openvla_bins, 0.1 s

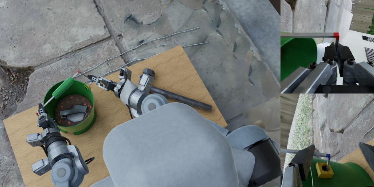R -172 -58 1329, -76 -35 54, 52 18 84, 70. L -343 42 1201, -44 -67 60, -30 -52 -80, 3. Camera 1481, 0 -37 -93

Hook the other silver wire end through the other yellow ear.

127 130 127 124 124 132 176 128 128 128 128 128 128 0
